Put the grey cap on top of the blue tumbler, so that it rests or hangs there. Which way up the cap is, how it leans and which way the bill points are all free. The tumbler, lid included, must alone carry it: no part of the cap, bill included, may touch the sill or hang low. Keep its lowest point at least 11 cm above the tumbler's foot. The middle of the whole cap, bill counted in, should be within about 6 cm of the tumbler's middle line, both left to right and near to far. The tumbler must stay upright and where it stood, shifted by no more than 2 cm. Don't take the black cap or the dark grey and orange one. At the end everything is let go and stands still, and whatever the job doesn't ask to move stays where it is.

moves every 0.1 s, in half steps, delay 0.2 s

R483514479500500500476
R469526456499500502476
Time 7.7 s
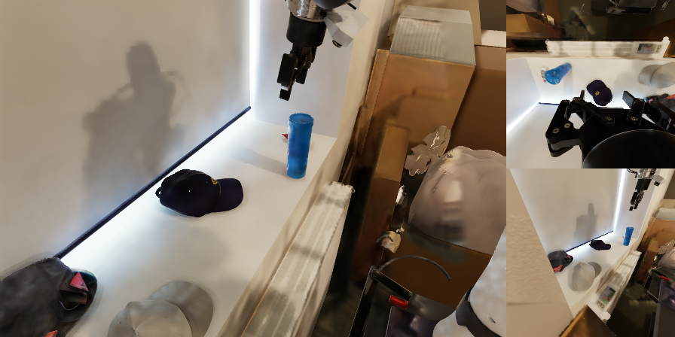C535 R526571426488598515453508412088e617498331

R454538435499500502477
R457532440499500502491
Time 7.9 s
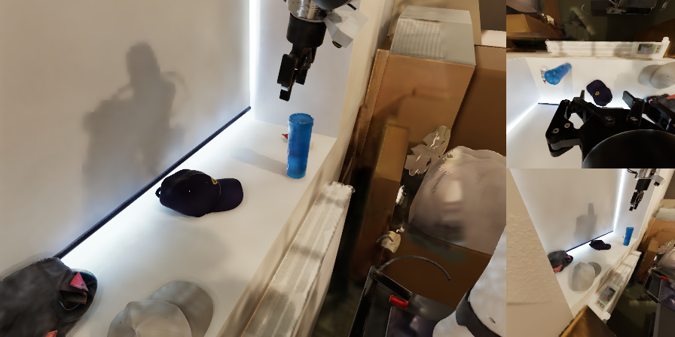C535 R526572426489598515453508412080e617498330

R454530435
R454528433
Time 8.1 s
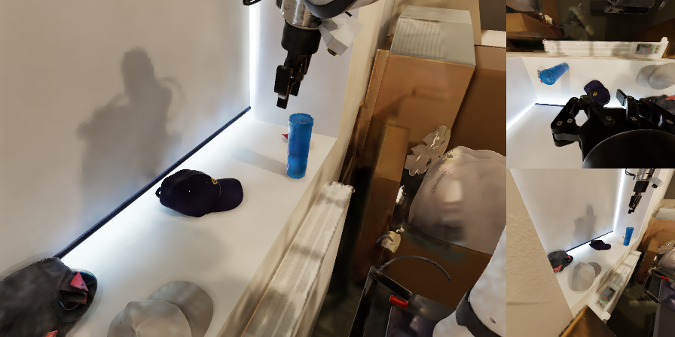C535 R523575422489598514454508412064e617498330

R450530426499502504500
R460524437
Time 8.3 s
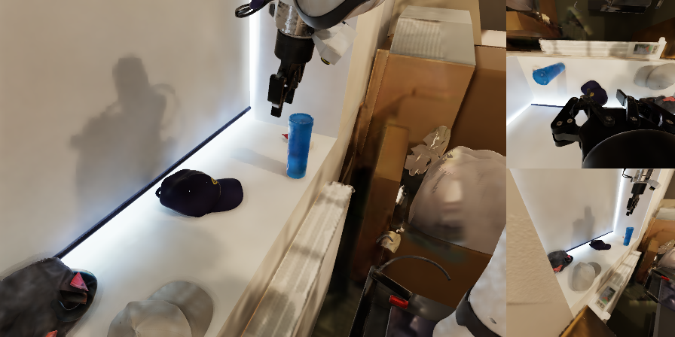C535 R520577417489598514454508411064e616498330

R458526434498502506500
R457526432498502506500
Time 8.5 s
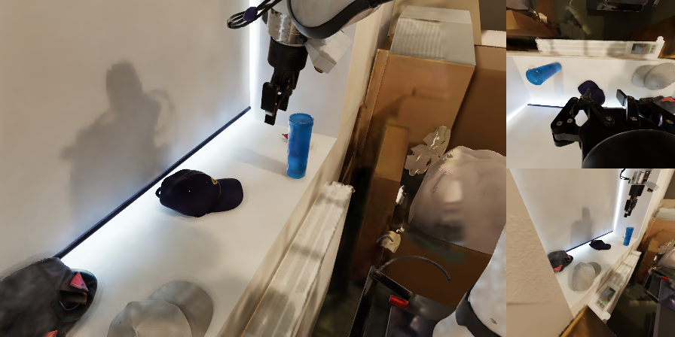C535 R516580413489598514455508411064e616498330

R451530424498502506500
R459524432498502506500
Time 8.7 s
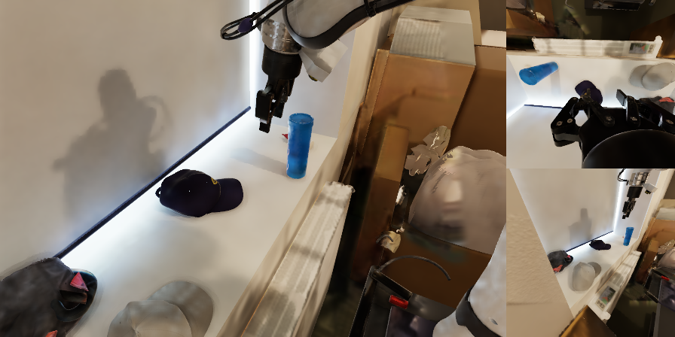C535 R513582409489598514455507411064e615498329

R456524429498502506500
R454526429498502506500
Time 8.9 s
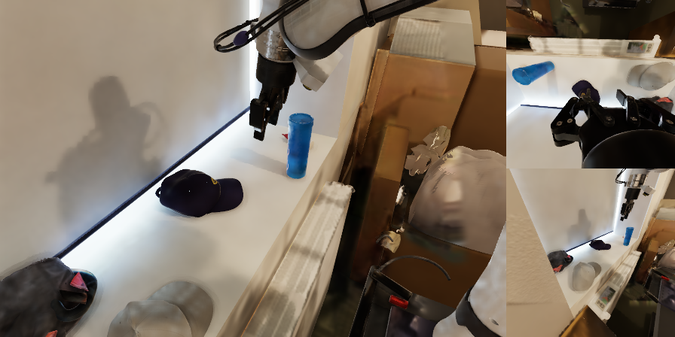C535 R510584404489598514455507411064e615498329

R448530421496502507500
R456526436496502505500
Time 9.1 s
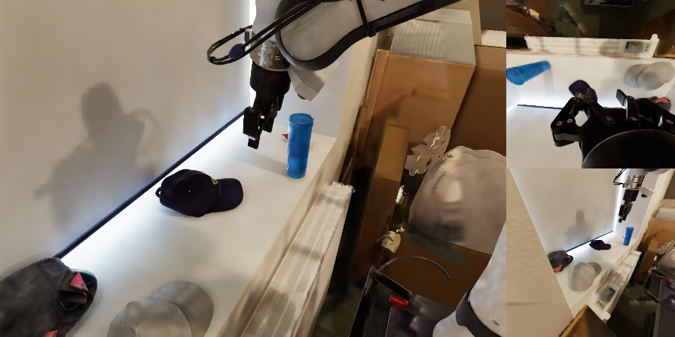C535 R508586400488598514455507411064e615498328

R453528433496504505500
R451530430495504505500
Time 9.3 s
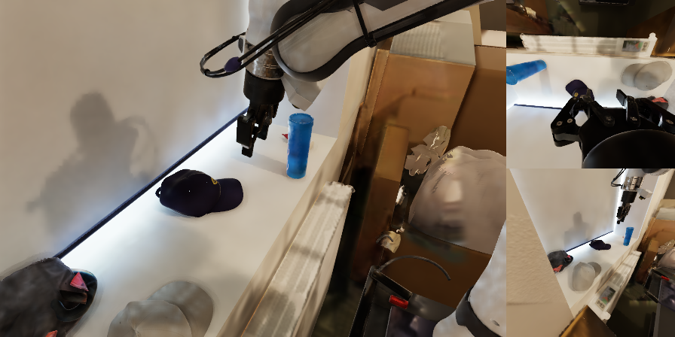C535 R504588394487598514455507411064e614498328

R443534422495504505500
R452528435495502505500
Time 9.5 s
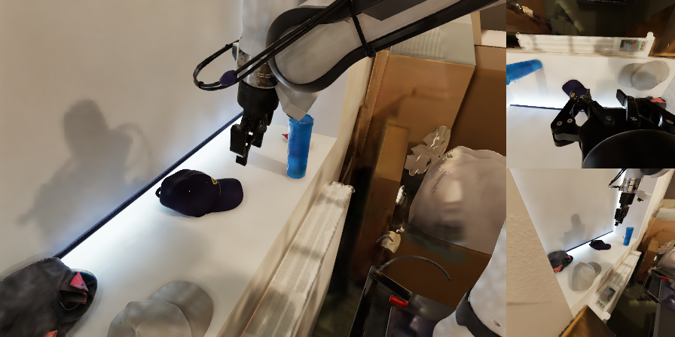C535 R502590390487598514455507411064e613498328

R451530432495502505500
R449530430495502505500
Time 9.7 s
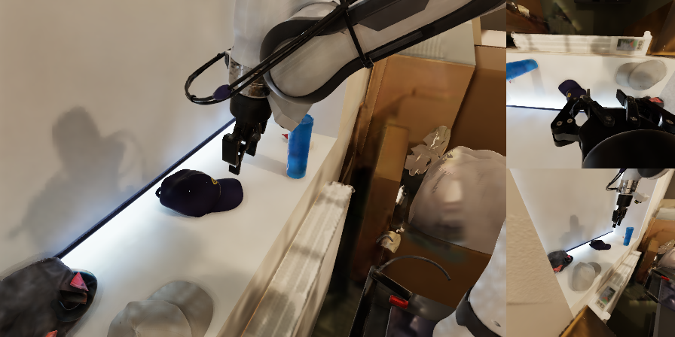C535 R498593385487598514455507411064e612498328

R446534420495504505500
R454528433495504505500
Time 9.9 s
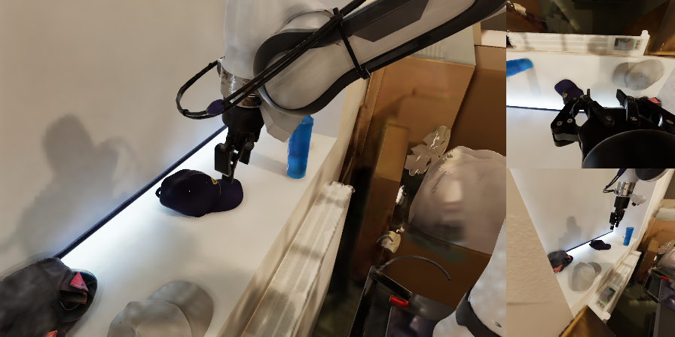C535 R495595381487598514455506411064e610498328

R453530431495502505500
R451530430495502505500
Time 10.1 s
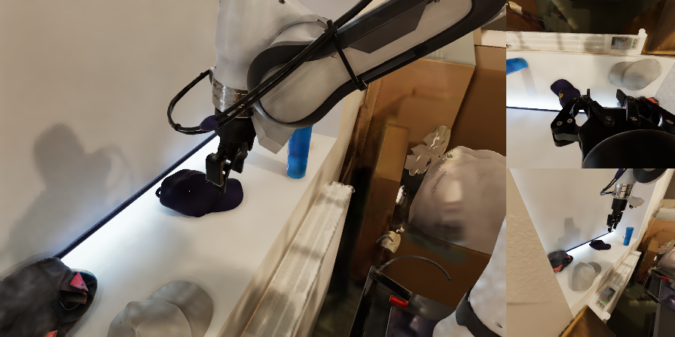C535 R492597376486598513455506411064e608498329

R445532422495502505500
R454526435495502505500
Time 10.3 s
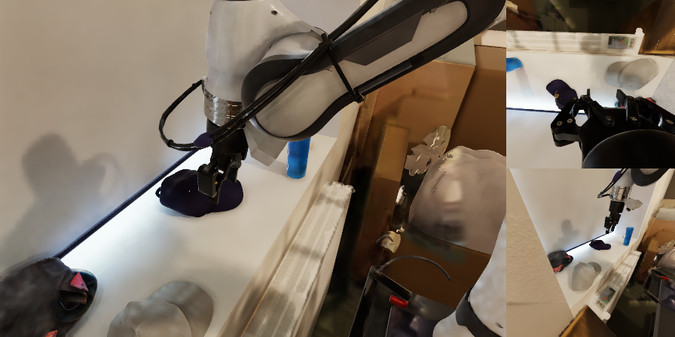C535 R489600372486598513455505411064e606498329

R451528432496502505500
R446528433496504505500
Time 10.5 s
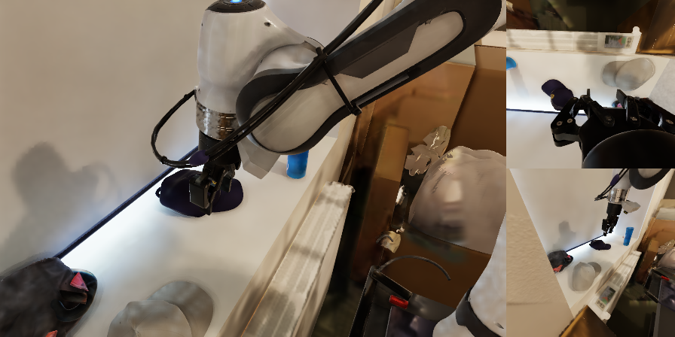C535 R486602367485598513455505411064e604498329

R440532425497504503500
R448526440
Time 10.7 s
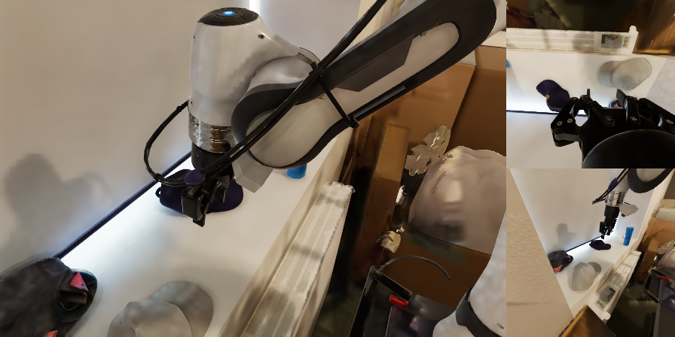C535 R483605363484598512455504411064e602498329

R446528441
R441530444499502502500
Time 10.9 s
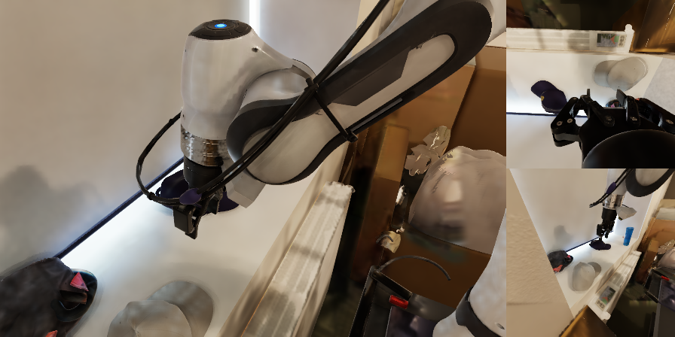C535 R480607357484598511455502411064e599499329

R434534438
R444528449
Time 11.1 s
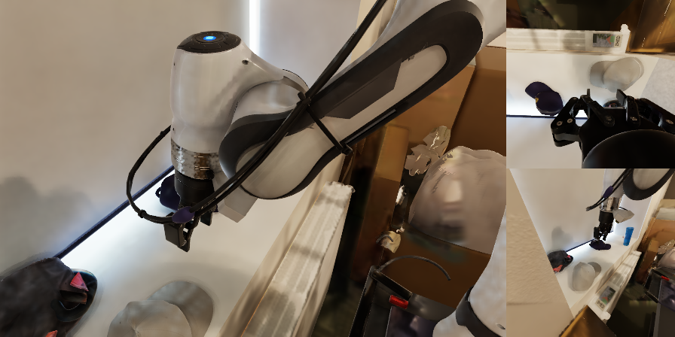C535 R478610353484598510454501411064e596499330

R442532446501500502500
R440536446
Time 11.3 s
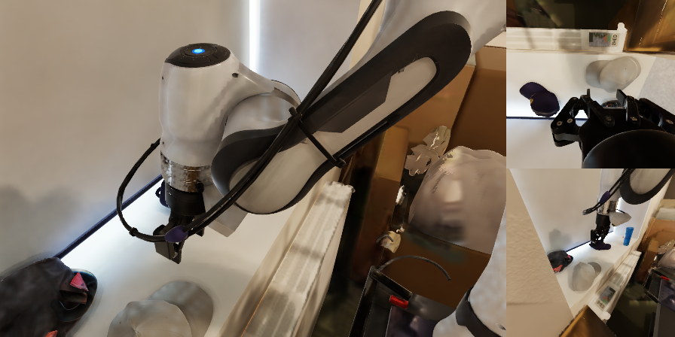C535 R474612348483598509454501411064e593500330

R436540440
R445532451
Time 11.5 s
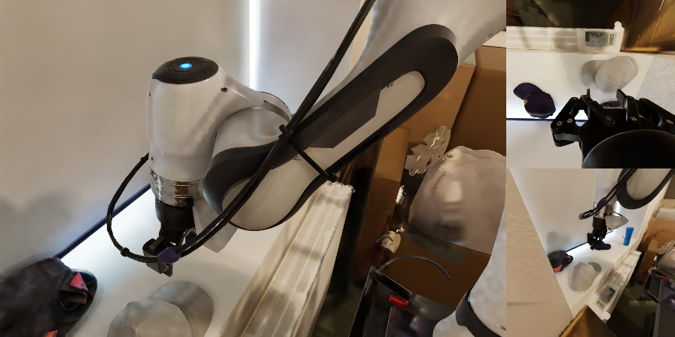C535 R471615344483598509454501411064e589501331

R445538453501500502500
R447540460
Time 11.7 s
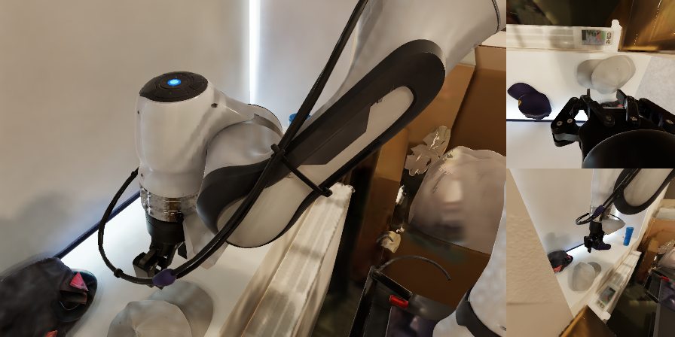C535 R468618340483598509454501411064e585502331

R448540463
R452538464
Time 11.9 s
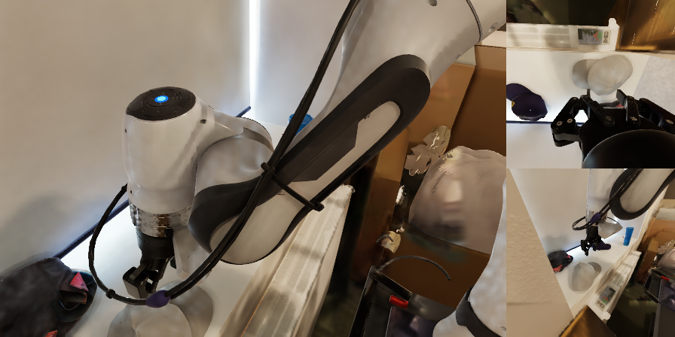C535 R465621337483598509455500411064e582503331

R457532469
R463526477
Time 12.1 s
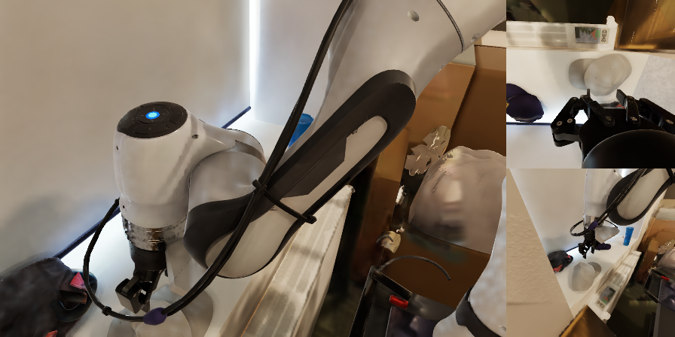C535 R463625334483598509455500411064e578505332

R469520485
R474516490
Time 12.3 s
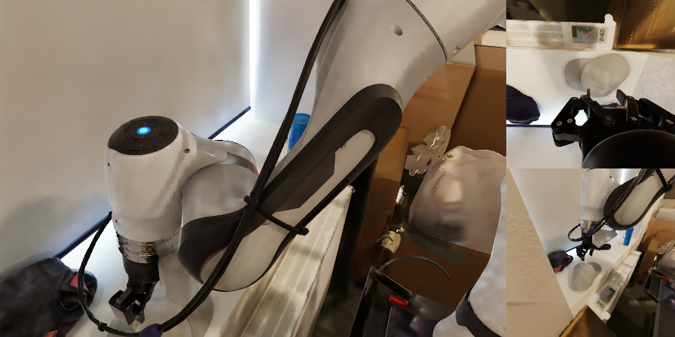C535 R461628332483598509455500411064e575506332

R475514493
R476514495
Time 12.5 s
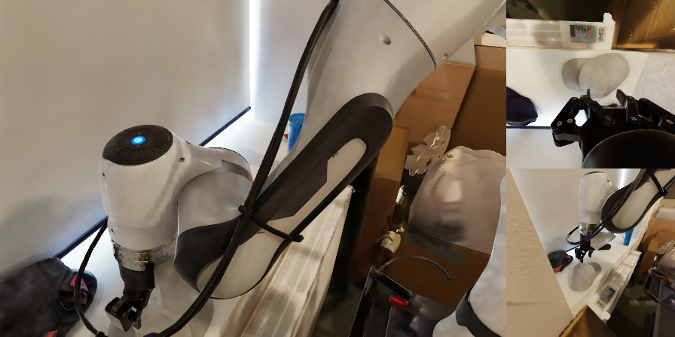C535 R460630331483598509455500411064e573507332

R476514495
R476514495
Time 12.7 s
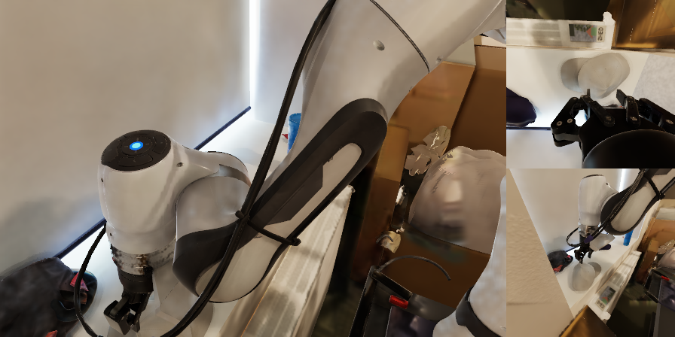C535 R459631330483598509455500411064e572508332

R478508496
R482502497
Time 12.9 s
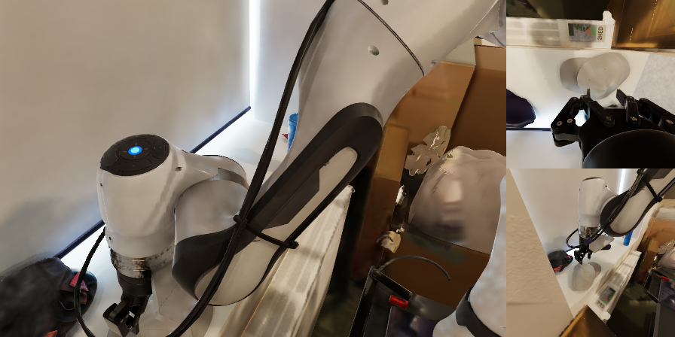C535 R459632330483598509455500411064e571509333

R484498498
R484496500
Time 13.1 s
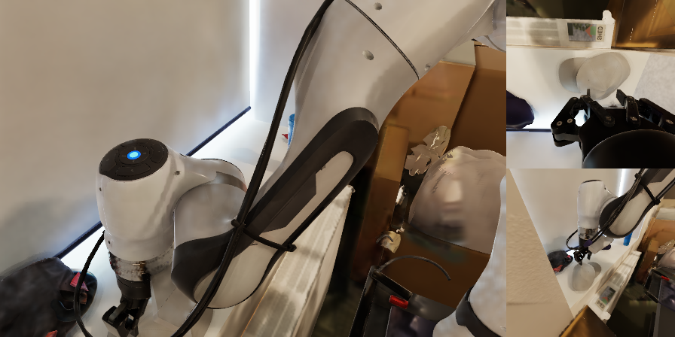C535 R458633330483598508455500411064e570509333

R485496500
R485496500
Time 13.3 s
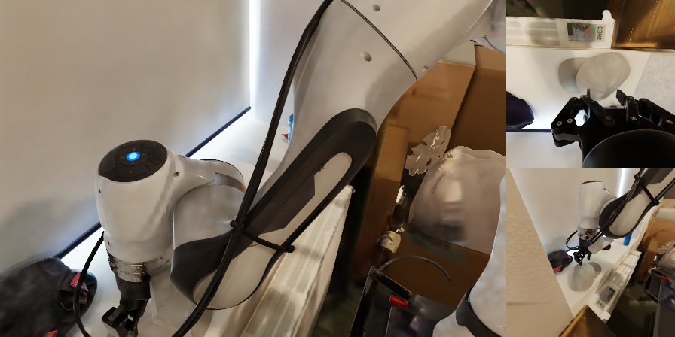C535 R458634330483598508455500411064e570509333

R488496499
R490498499
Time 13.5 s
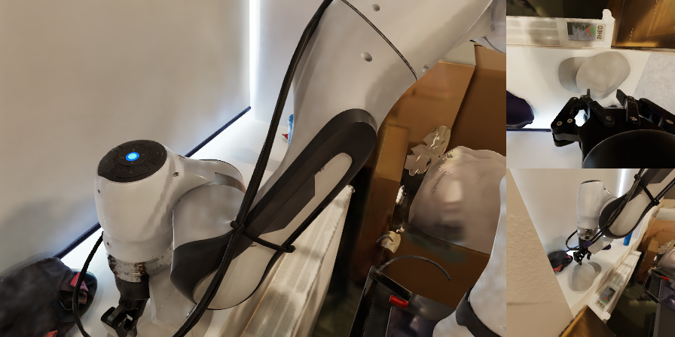C535 R458633330483598509455500411064e570509333

R494500500
hold
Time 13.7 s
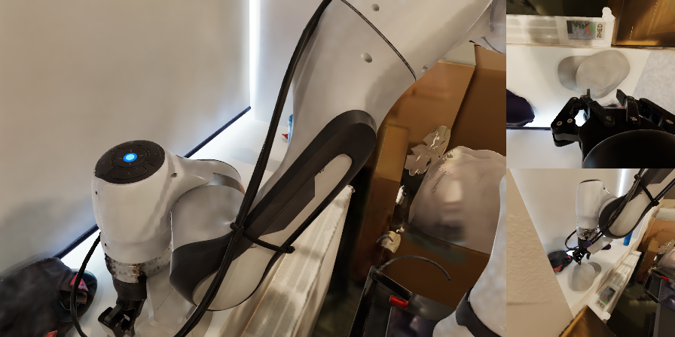C535 R457633330482598510455500411064e569510332

hold
hold
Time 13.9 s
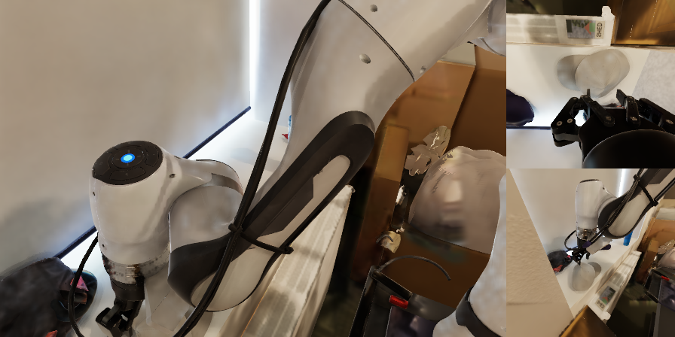C535 R456633329482598510454500411064e569510332

hold
hold
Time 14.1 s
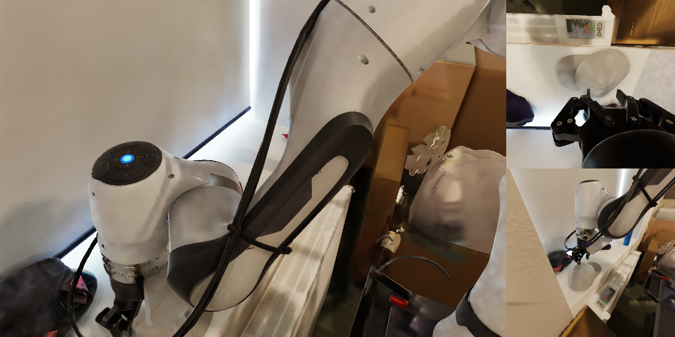C535 R456633330482598510454501411064e569510332

R498518501
R493534502
R491538502
R488542499
R488538499
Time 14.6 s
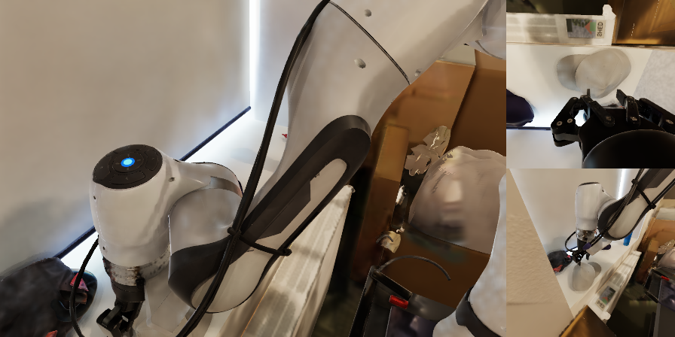C535 R456635330482598510454501411064e568511333

R488532499
R489526501
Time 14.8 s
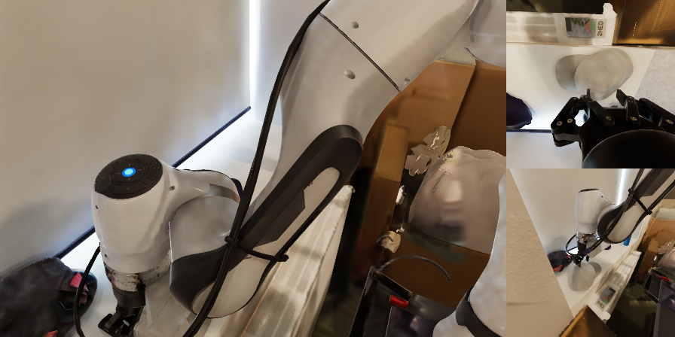C535 R456638330482598510454501411064e566512333

R489522501
R491520502
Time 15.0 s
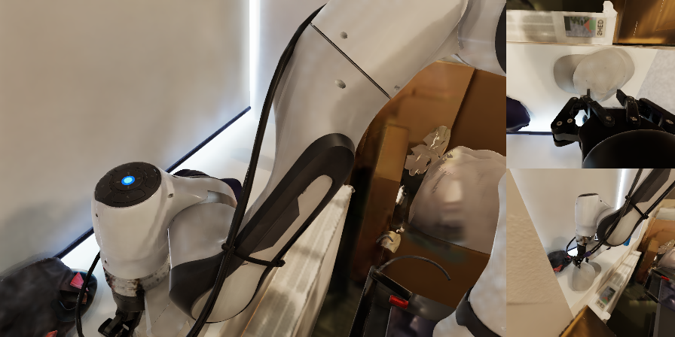C535 R455641330482598510454501411064e564513333

R492514500
R494514500
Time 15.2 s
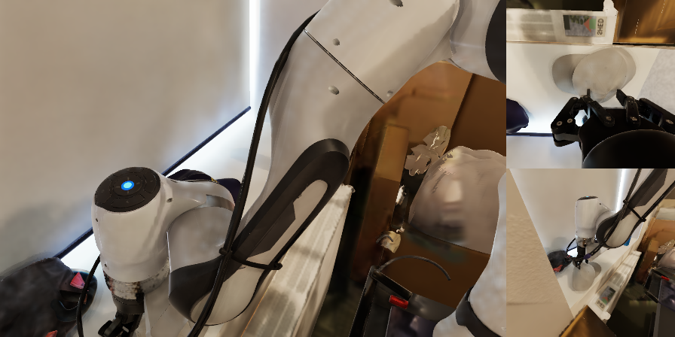C535 R454643330482598510455501411064e563514333

R494514500
R496512501
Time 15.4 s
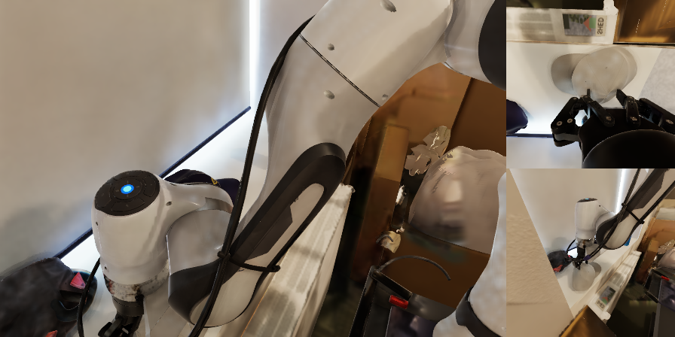C535 R454644330482598510455501411064e562515333

R496508501
R496504499
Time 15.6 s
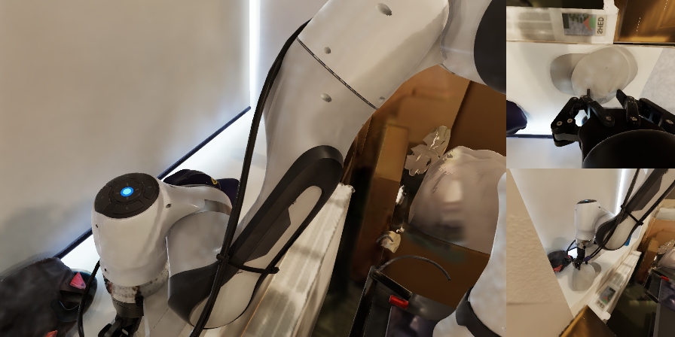C535 R454645330482598510455501411064e561515333

hold
hold
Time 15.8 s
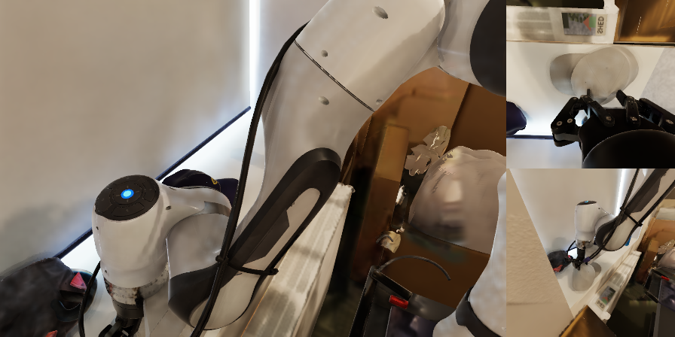C535 R454645330482598510455501411064e561516334

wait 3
R499500502499500502460
R500500500499500502460
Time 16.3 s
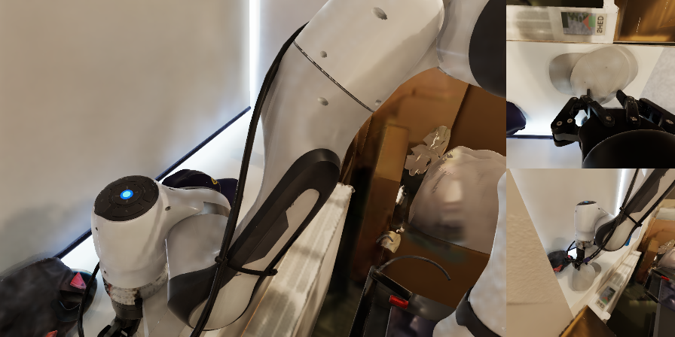C535 R453645330482598510454501411064e561516333

R502502501500500500460
R504502501498500499460
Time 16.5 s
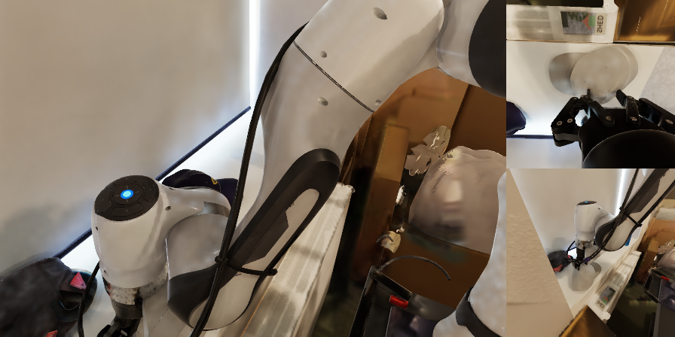C535 R453645330482598510454500411056e561516333

R504502501498500499467
R504502499498500499472
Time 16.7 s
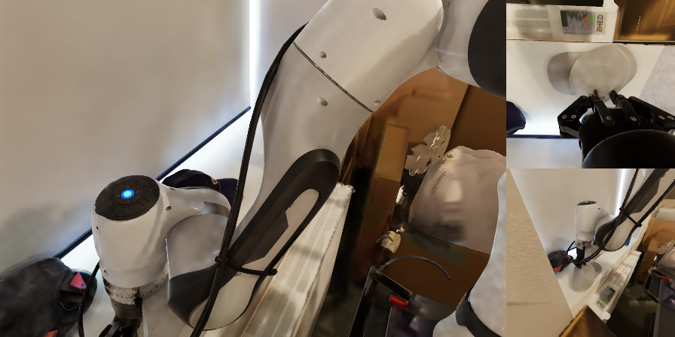C535 R453645330481598510454500411031e560516334

R504502499498500499474
R504502499498500499474
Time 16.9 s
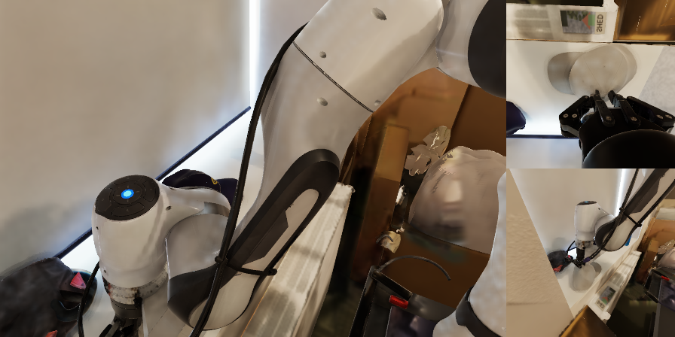C535 R453645330481598510454500411027e560516334

R504502499498500499474
R504502499
R504502499
R504502499
R504502499
R506476502
R508452502
R513406512
R519362520
